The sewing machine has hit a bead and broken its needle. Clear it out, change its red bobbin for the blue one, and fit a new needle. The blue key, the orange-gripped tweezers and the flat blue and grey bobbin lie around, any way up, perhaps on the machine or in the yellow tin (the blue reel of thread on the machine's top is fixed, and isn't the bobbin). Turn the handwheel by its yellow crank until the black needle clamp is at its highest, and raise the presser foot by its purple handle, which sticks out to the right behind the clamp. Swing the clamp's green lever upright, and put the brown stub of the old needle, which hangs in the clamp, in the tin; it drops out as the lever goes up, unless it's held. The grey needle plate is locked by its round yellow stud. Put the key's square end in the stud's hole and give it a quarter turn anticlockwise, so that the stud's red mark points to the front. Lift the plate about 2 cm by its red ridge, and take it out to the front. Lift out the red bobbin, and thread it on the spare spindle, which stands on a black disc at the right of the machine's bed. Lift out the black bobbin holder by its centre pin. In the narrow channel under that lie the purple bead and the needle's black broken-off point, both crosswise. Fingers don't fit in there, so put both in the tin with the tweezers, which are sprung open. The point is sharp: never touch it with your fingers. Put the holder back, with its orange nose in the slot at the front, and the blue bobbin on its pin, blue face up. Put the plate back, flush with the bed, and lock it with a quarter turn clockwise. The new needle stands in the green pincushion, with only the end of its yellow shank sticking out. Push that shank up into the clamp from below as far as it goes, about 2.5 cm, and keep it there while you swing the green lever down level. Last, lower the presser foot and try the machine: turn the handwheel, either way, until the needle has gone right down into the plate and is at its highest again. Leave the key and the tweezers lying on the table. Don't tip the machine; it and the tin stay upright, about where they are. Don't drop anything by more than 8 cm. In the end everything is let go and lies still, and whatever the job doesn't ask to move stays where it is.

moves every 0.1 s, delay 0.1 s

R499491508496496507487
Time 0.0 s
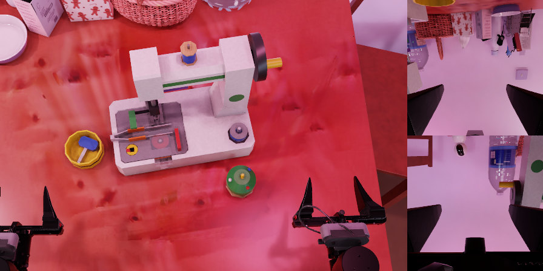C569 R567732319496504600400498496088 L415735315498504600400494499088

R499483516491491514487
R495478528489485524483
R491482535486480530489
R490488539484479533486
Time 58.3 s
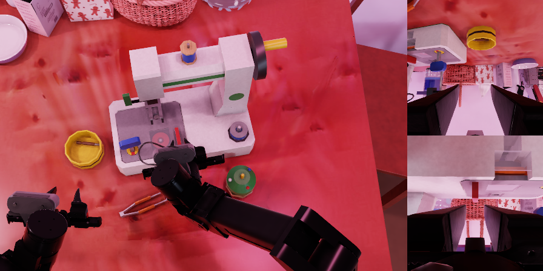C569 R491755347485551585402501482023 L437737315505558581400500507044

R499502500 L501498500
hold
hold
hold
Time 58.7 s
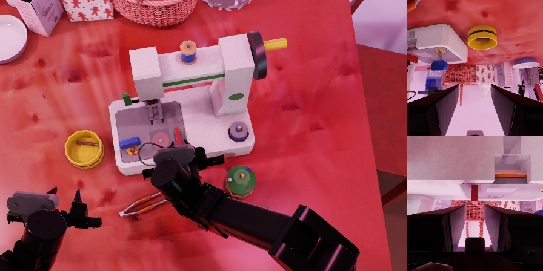C569 R491756347485551585402501482023 L437737314506558581400500508044

hold
R499504507
R498508514
R498510516
R498508515
R498506513
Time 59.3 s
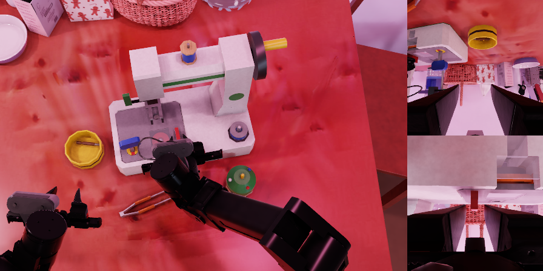C569 R490759351485551585402501482023 L437737315506558581400500508044

R499505512
R499503507501500500476
R500501503501500500476
R500500501500500500489
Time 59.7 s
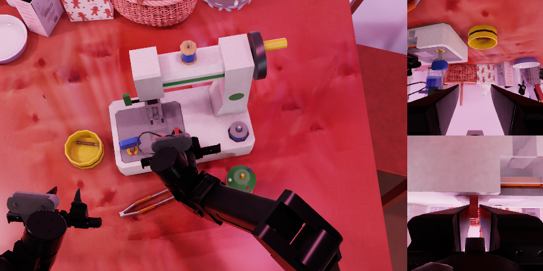C569 R489760355485551585402501482009 L437737315506558581400500508044

R500500500500500501492
R500500500500500501492
R500500500500499500492
hold
hold
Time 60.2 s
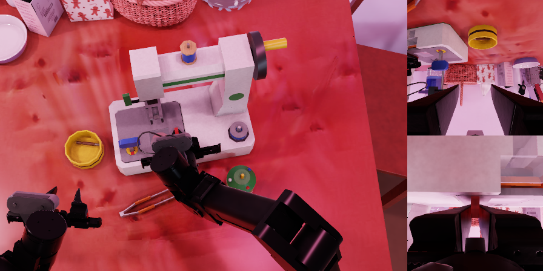C569 R489760355484551585402501482008 L437737315506558581400500508044

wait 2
R500495500
R500491500
R500488500
R499485500
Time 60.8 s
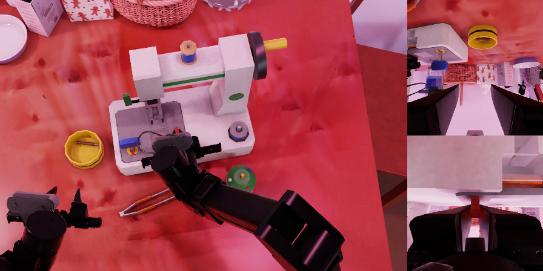C569 R489760355484551584402501481008 L437737315506558582400500508044

R499484498
R500484496
R502488486
R503491478502502502492
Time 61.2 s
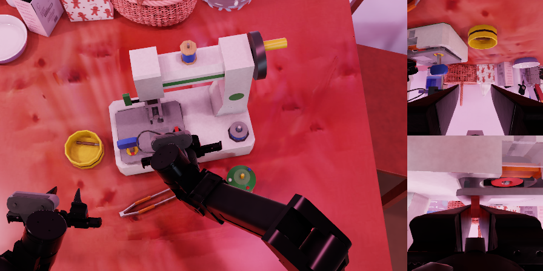C569 R490756353484552584402502479008 L437737315506558582400500508044

R503493474502502502492
R503495474501502502492
R505494477502503502492
R506494478502503502492
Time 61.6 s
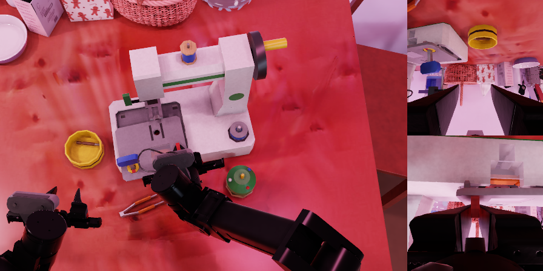C569 R491756342483553583402503478008 L437737315506558582400500508044

R504492489502504503492
R502491499502504504492
R502492504503504503492
R501491504503504503492
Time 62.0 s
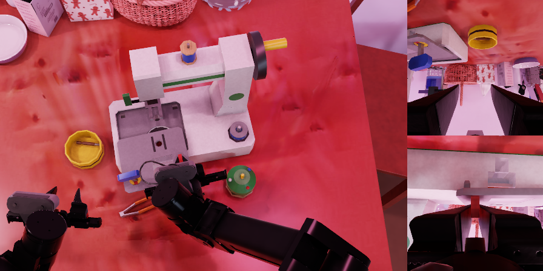C569 R492756337483553583402503478008 L437737315506558582400500508044

R501491504503503503492
R501491503503503503492
R500491503503503503492
R500491504503503503492
R500491504503503503492
R500491503503503503492
R500491504503503503492
R500491504503503503492
R500491503503503503492
R501481502503503503492
R501471500503503503492
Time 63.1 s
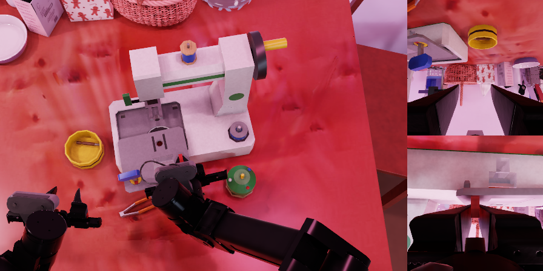C569 R492756337484553583402503479008 L437737315506558582400500508044

R513469493503503504492
R525474488503503503492
R538483488502503502492
R544485492502503502492
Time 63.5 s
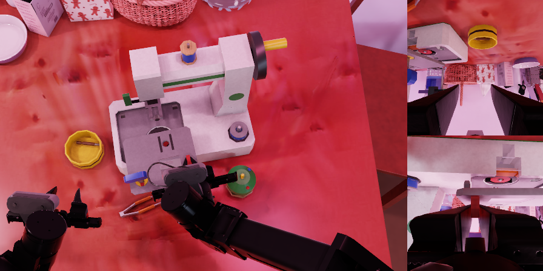C569 R498748333483552583402502479008 L437737315506558582400500508044

R546486495502502502492 L515494504500502500500
R545486496502502502492 L530488508501504500500
R544488497 L544492513502505500506
R544488498 L551499516503505499506
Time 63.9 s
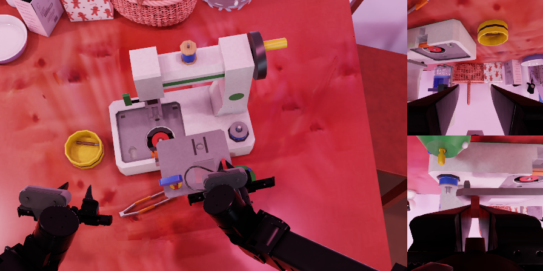C569 R517745331485552584402502481008 L445734317511558581401499513045

R544488498 L555505518503505499506
R544488498 L555506519503505498500
R544489499 L555508519503505498500
R543490499 L555509518503505498500
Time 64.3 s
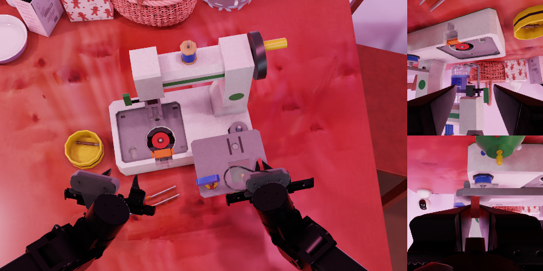C569 R536743330485552584402502482008 L467737324518556581403499522052

R543490499 L555511519503505499500
R543490499 L555512519503505499500
R542490499502498501492 L553513520503505499500
R541489499502497501492 L553514520503505499500
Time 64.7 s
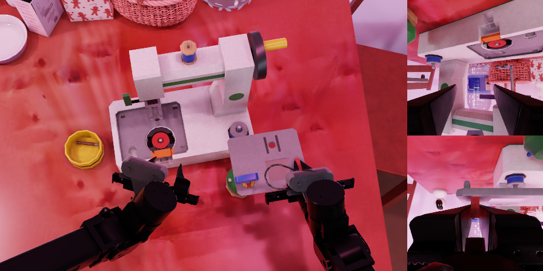C569 R555741330487552584401501484008 L489742331525554580405500530052

R541489500503497501492 L553517520502506500500
R540488500503497501492 L554519520501507500500
R540487501503497500492 L550521521501506500500
R540487502503496500492 L546522522501506500500
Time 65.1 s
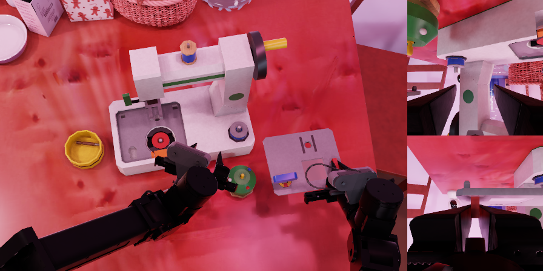C569 R573740329487553584401500485008 L509748341532552580407500537052

R540488502504496500492 L533520519501504501500
R539488502504496500492 L522517516501503501500
R531489501503496500492 L510511510
R524489501503496500492 L503507503
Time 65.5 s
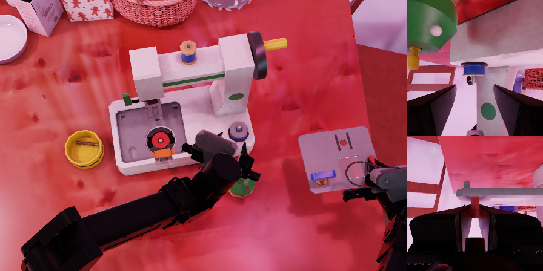C569 R591739330487553584401500485008 L521753348536550579409500541052

R510491501503496501492 L500505500
R500493502503497501492 L500505500
R495493502503497502492 L500506499
R496493502502498502492 L500506500
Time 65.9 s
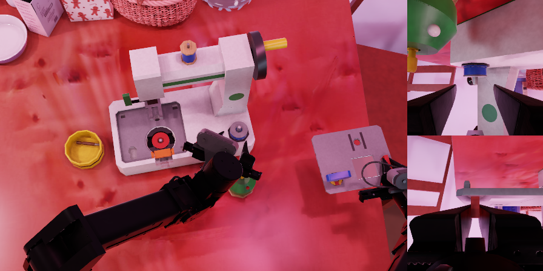C569 R596738330486552584401501483008 L521754348536550579409500541052

R496493502502498502492 L500506500
R496493502 L500506499
R496493501502499501492 L500506499
R496493501502499501492 L500506500
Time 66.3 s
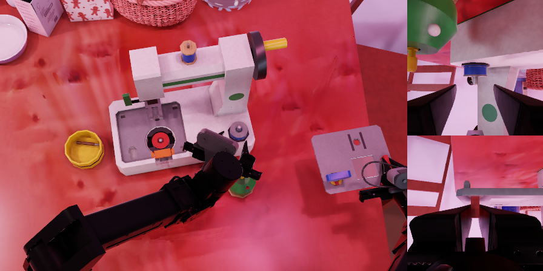C569 R596738330486552584402501483008 L521754348536550579409500541052

R497494502 L500506500
R497495502 L500506499
R497495501 L500506499
R498494501 L500506499
R498494501 L500506499
R498495501 L500506499
R498494501 L500506499
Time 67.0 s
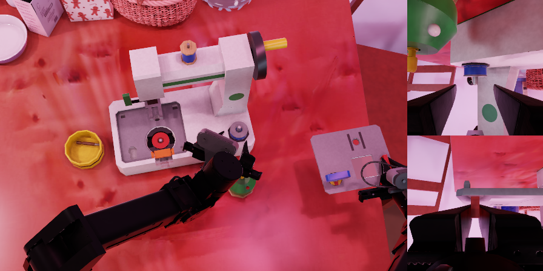C569 R596738330485552584402501482008 L521754348536550579409500541052

R498494501 L500504500
R498494501 L500502500
R498494501
R498494501
R497495501
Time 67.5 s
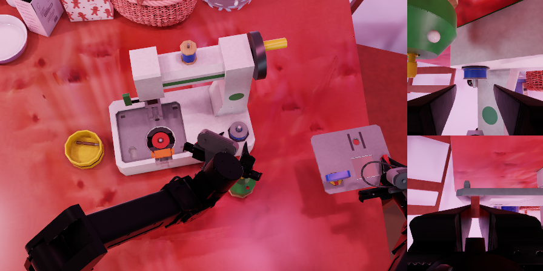C569 R596737330485552584402501482008 L521755348536550579409499541052

R497497501
R498498501
R499499501
R499499501
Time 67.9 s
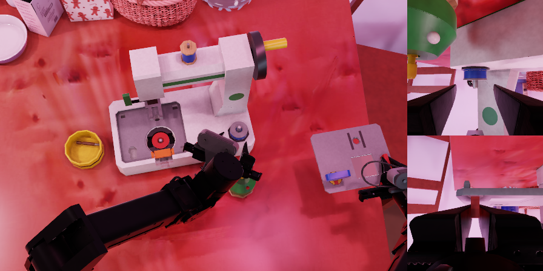C569 R595737330485551585402501482008 L521755348535551579409499542052

R499498501 L503504507
R499498501 L506508514
R499498501 L506510516
L506509515
L506506512
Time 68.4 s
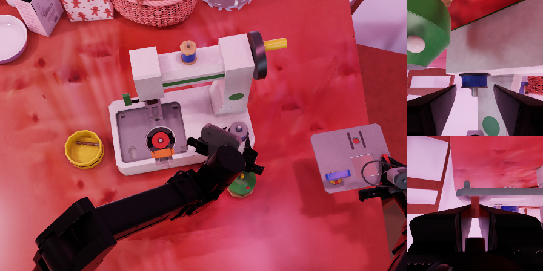C569 R595736330485551585402501482008 L523758353535551579409499541052

L505506511
L503503506
L501501502
L500500501500500500492
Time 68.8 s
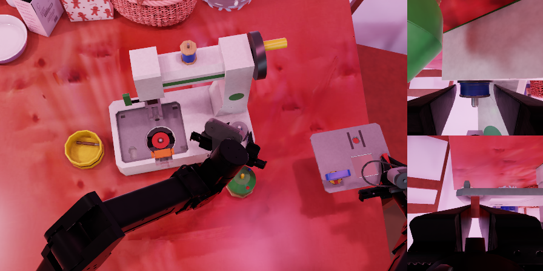C569 R595736330484551585402500482008 L525760356535551579409499542052

L500500500500500500492
L500500500500500500484
L500500500500500500484
L500501500499500500486
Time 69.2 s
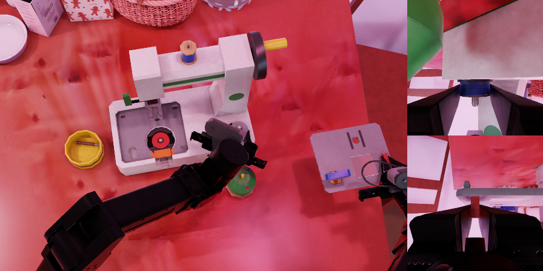C569 R595736330484551585402500482008 L525760356536551579409499542040

L500500500500500500492
L499500500500499500492
L499500501500499500492
hold
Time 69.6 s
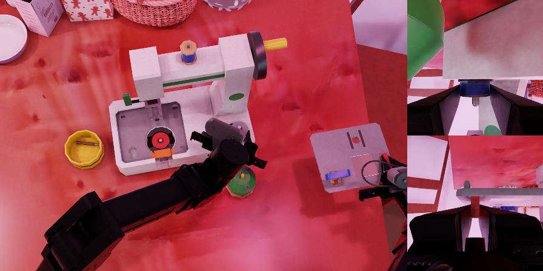C569 R595736330484551585402500482008 L525760356536551578409499542039

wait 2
L499494500
L499487500
L499482500
L499478501
L499480500
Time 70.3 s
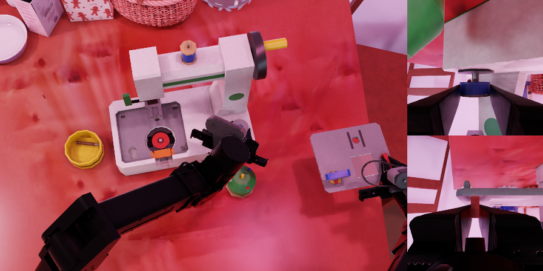C569 R595736330484551585402500482008 L525756357535551578409499542039

L499481500
L497483495499501502490
L494485490498503503490
L488491478495510512490
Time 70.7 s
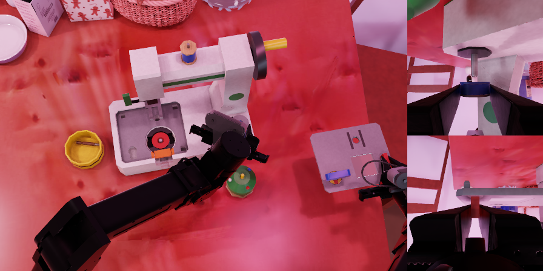C569 R595736330484551585402500482008 L524750356535552578409498542039

L484498468491516521490
L479506463489520528490
L477510461489521529490
L475511461488522529490
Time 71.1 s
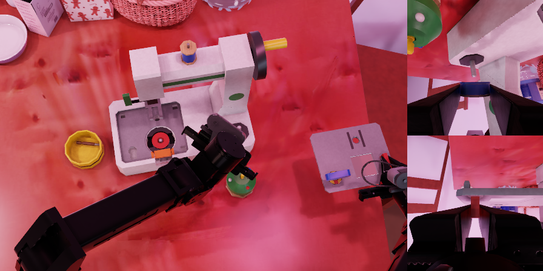C569 R595736330484551585402500482008 L518749345533569565421482559039

L475511461488522529490
L474512462488522529490
L473513461488522529490
L472513462488521528490
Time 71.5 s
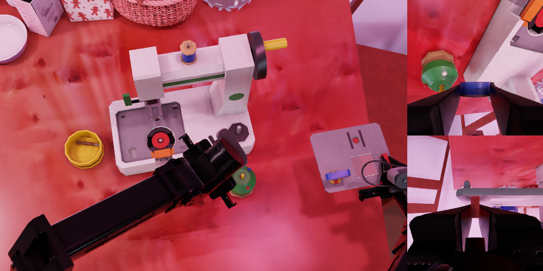C569 R595736330484551585402500482008 L509753332520587545449469580039

L472515462488521529490
L472516463488521529490
L471516463488521529490
L471515465488521529490
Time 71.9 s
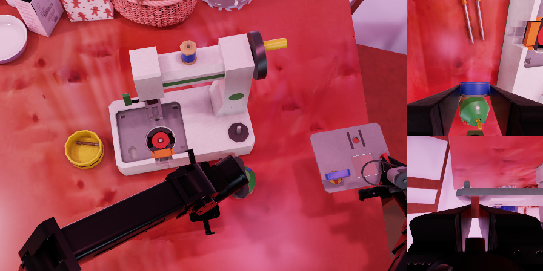C569 R595736330484551585402500482008 L501758318497596529483471594039

L471515467488521529490
L472517469488521529490
L472517470488521530490
L477517476490517525490
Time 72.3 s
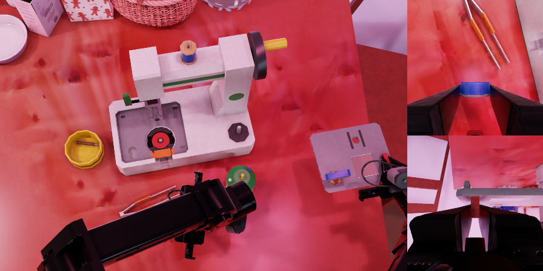C569 R595736330484551585402500482008 L492765306469593519517486598039

L481516482492514520490
L487512491495508512490
L491509495497503506490
L494507497498501503490
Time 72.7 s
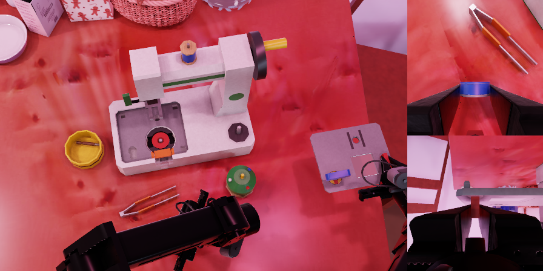C569 R595736330484551585402500482008 L488772301454587517533499594039

L495507498
L495504498
L496501498
L496500498
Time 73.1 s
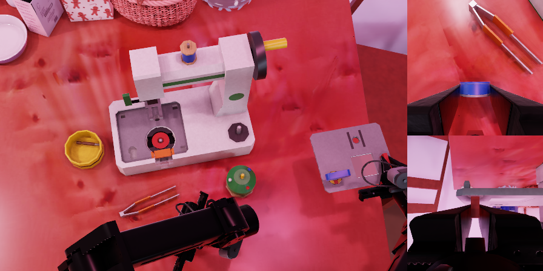C569 R595736330484551585402500482008 L487774301454587517534499594039

L496500498
L495500497
L496500498
L496500497
L496500497
L496500497
L496500497
L496500497
L497500498
L498500498
L499500498
L499500498
L499500498
L499500498
hold
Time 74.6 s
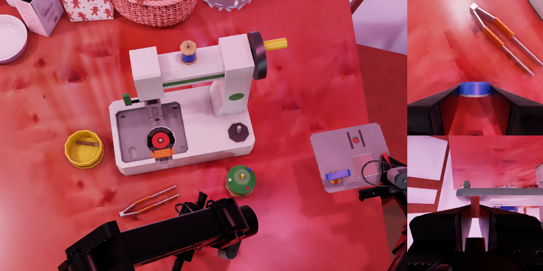C569 R595736330484551585402500482008 L486774300453586517534500594039

hold
hold
hold
L500500500500500500516
L500500500500500500516
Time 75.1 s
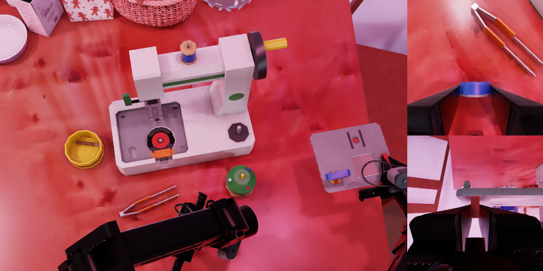C569 R595736330484551585402500482008 L486774300452586516534501594041

L500500500501500500511
hold
hold
L501499502
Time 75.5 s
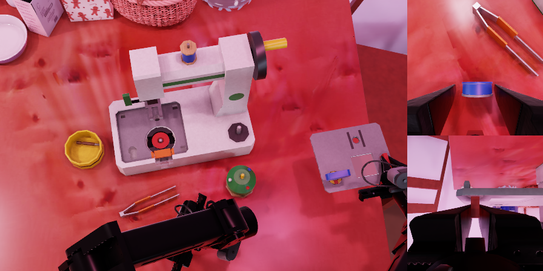C569 R595736330484551585402500482008 L486774300452586516534502594054

L501499502
L506488500
L512477498
L512471500503494496500
L507471502506487494500
L502471511510477488500
